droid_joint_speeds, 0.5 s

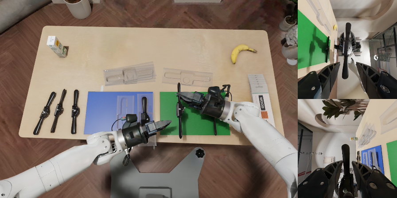R joints -23 -49 -15 -58 142 42 49, 517 -61 171, 28 96 -1, 0 0 -100, 24. L joints 40 -35 1 -100 -142 11 -29, 408 -17 174, 40 -92 0, 0 0 100, 42. Camera 293 32 854, 29 3 -96, 7 -100 -1

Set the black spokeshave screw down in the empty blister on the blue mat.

[0.00, 0.00, 0.00, 0.00, 0.00, 0.00, 0.00, 1.00, 0.00, 0.00, 0.00, 0.00, 0.00, 0.00, 0.00, 0.47]
